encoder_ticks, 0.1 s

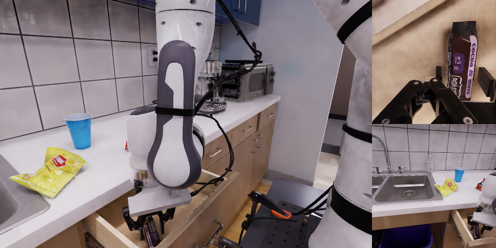R joints 7 36 0 -143 -18 179 56, 418 84 54, 0 0 -100, 54 84 0, 52. Camera 87 394 508, 55 -78 -31, -82 -58 0
2130,2459,2052,421,1845,4089,2690,52

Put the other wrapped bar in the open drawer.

2129,2453,2052,417,1844,4088,2690,51
